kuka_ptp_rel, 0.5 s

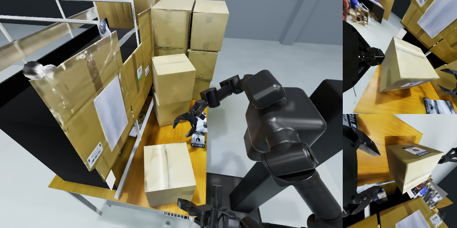R joints -7 -55 32 -136 10 29 35, 412 -68 210, 50 63 -60, 81 -8 59, 103. L joints 43 26 36 -135 -12 0 -49, 351 332 227, 75 -37 -56, -67 -42 -62, 0. Camera 361 552 1041, 11 -69 -72, -99 -16 1

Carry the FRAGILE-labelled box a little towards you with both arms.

R: PTP_REL {A1 -10.34, A2 4.52, A3 8.14, A4 7.13, A5 7.63, A6 -7.39, A7 5.67}
L: PTP_REL {A1 1.20, A2 2.14, A3 0.92, A4 2.97, A5 -2.37, A6 -8.09, A7 1.34}
